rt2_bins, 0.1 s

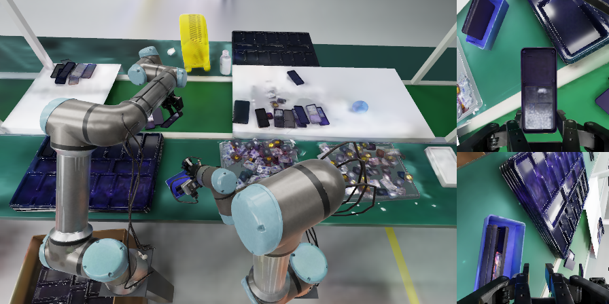R 367 113 134, 52 52 -67, 47 48 74, 27. L 698 199 109, -28 -29 -92, 40 83 -39, 52. Camera -161 -42 1039, 57 -2 -82, 1 -100 3

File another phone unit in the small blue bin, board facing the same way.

0 128 128 128 128 128 128 178 116 123 128 124 129 125 154
